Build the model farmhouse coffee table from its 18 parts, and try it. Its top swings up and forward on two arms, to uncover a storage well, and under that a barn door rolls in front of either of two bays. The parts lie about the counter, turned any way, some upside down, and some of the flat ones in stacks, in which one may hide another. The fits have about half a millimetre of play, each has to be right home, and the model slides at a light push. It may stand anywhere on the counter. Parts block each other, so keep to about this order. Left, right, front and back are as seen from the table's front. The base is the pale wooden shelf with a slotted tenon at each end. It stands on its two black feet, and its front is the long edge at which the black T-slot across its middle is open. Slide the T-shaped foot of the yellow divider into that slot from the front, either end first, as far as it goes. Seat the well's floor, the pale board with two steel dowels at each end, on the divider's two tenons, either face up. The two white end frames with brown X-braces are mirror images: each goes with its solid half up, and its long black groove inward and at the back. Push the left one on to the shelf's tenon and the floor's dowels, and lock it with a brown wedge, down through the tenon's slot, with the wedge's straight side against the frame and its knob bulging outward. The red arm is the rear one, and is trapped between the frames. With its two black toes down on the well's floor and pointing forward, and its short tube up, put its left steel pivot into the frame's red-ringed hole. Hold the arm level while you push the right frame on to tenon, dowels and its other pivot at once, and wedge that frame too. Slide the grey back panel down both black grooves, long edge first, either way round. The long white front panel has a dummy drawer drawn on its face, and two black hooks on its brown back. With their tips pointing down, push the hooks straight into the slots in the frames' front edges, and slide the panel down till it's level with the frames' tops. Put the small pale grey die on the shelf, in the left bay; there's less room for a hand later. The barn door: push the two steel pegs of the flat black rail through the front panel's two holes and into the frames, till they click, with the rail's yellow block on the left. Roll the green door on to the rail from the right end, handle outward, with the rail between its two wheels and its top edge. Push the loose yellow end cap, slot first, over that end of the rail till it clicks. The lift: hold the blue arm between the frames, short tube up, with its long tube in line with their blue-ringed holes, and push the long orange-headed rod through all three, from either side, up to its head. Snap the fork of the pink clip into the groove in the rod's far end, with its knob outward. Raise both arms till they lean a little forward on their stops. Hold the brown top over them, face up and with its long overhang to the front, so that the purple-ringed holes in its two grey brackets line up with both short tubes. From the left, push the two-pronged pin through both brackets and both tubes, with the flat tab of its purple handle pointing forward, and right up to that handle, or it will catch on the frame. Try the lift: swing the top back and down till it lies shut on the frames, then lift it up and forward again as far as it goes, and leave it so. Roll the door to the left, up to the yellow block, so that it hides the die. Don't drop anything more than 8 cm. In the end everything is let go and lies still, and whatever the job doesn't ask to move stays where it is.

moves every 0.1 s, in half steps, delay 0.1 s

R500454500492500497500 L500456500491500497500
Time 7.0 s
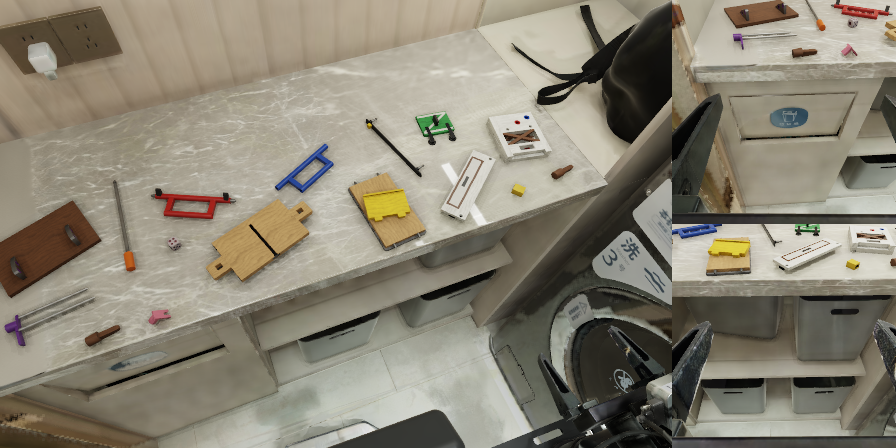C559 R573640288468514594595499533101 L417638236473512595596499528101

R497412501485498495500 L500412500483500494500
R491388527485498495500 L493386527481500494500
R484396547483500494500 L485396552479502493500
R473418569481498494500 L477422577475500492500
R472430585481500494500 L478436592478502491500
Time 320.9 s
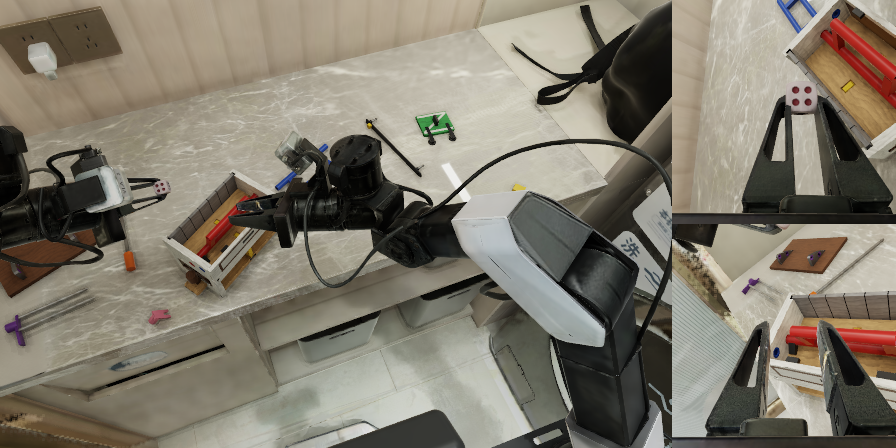C559 R459626328402517506512538592031 L439619333565548559526560424017

R487496496 L527480488530520510490
L527492488530520510490
L525500487528520511490
R501504503 L525510487528520511490
R501504503 L525516489530520512490
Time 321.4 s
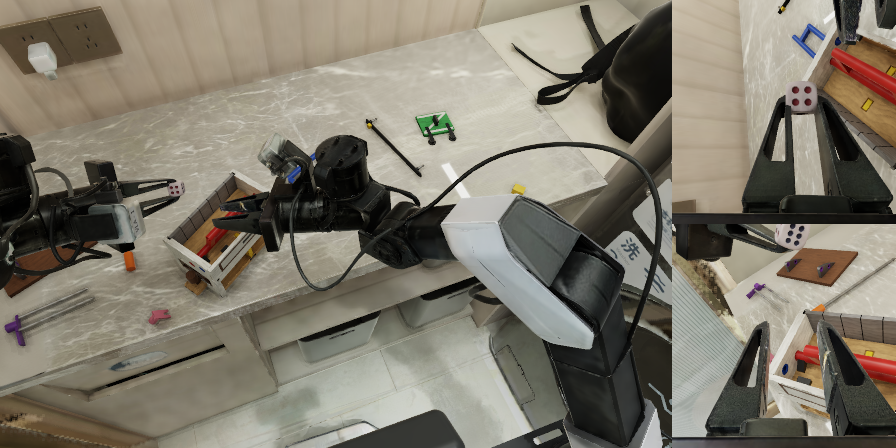C559 R457625326401516504510536593031 L445616331571538559506580441017

L522528490526520511490
L520532492521518507490
L515530494517512506490
L512526496513508506490
L510522495509508505490
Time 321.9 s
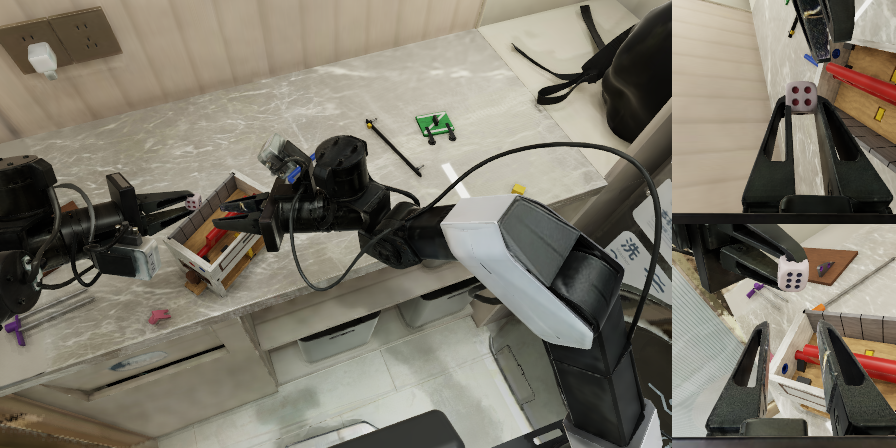C559 R457625326401516504510536593031 L449622329576533556493590457017

L508518496509508503490
L505520497508506503490
L505520497508506503490
L507518498508506503490
L507518498507504504490
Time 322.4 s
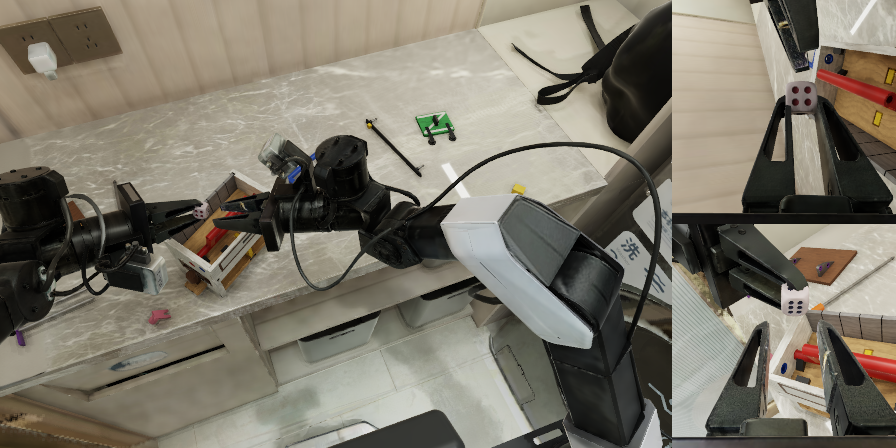C559 R457626326401516504510536593031 L451625329578530554488593465017

L505514497
L503506499
hold
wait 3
R489500503
R480502504
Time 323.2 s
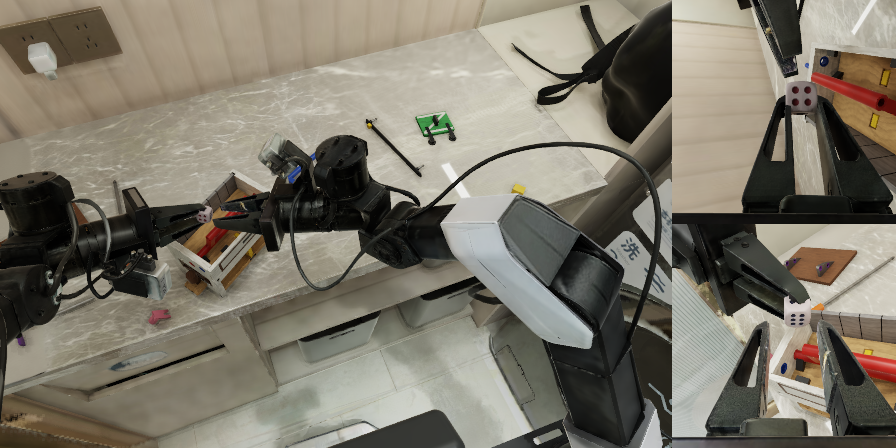C559 R457626327401516505510536593031 L451626328579530554487593467017

R478502503
R481500500
R486498498
R487498496
R484500497
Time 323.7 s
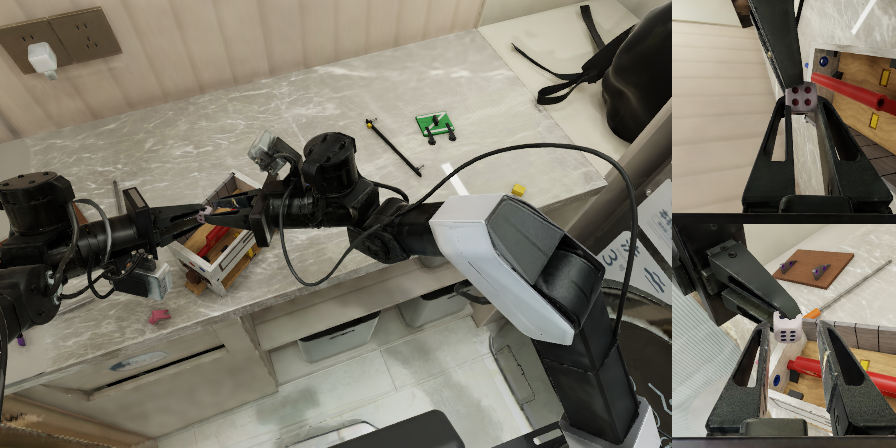C559 R453626329401516505511536593031 L452626328579530554487593467017

R482500496
R482500496
R489500494
R494498494
R496498494499498502470
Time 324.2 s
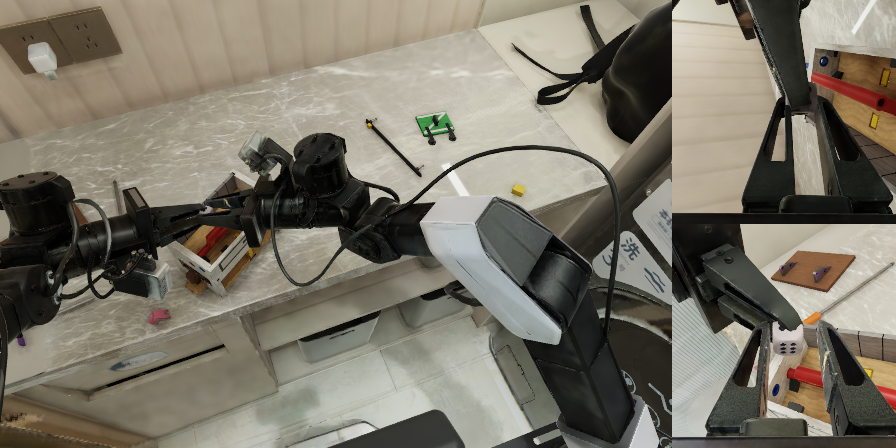C559 R451627329401516505511536593031 L451626329579530554487593467017

R497498495499498502470
R499500497500500500483
R498498499502500501484
R496496499502500501484
R497498497
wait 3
L501498498500500500514
L500496500502500501512
L500498500502500501509
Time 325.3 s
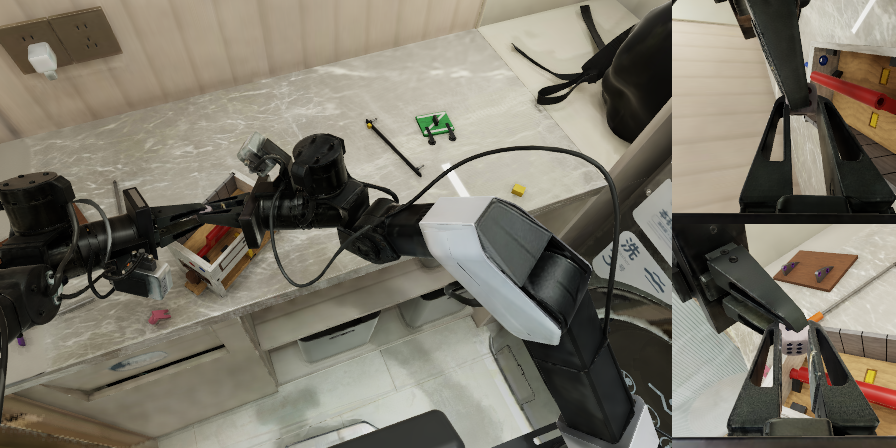C559 R451627328401516505511536593017 L452627328579530554487593467028

hold
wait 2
R523514487505506497490 L482494492
R544530475510512495490 L466490481
R546532469508510494490 L460486481
R544534468508510494490 L466486487496488494500
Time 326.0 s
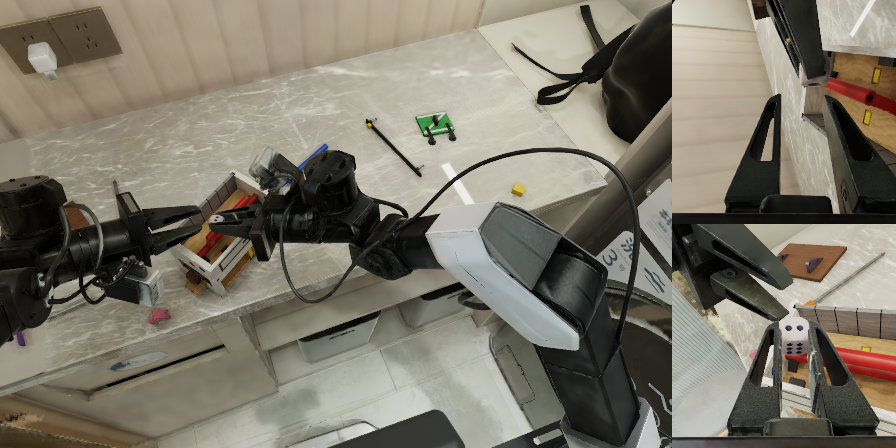C559 R456632325402519511517532593017 L448625326579530553486594468028

R546542469509514492490 L476492490492484491500
R550548464509514492490 L478494489493484489500
R532530475506508496490 L483496494496488494500
R526534479506508494490 L485498495496488494500
R530544480511514493490 L484496492491482489500
